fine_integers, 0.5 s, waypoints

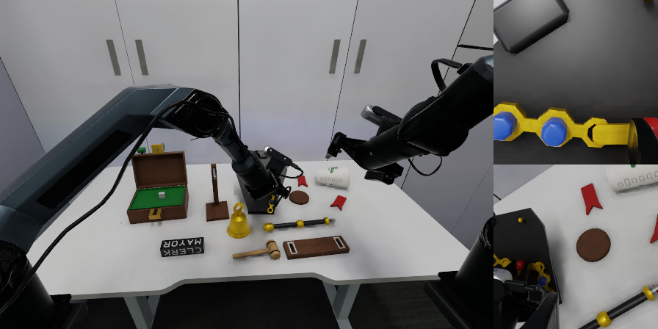R 287 -237 244, 75 5 -66, -29 -87 -40, 100. L 448 -74 98, 83 -21 -51, -43 -83 -36, 15. Camera -175 34 505, 87 -5 -48, -6 -100 0
28674,-23729,24414,-25738,6441,-11395,9980,44843,-7398,9802,-25014,8875,-15072,1526

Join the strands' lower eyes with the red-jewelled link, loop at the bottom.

28651,-23727,24395,-25744,6430,-11380,9980,44493,-6327,9480,-26477,4898,-15896,0
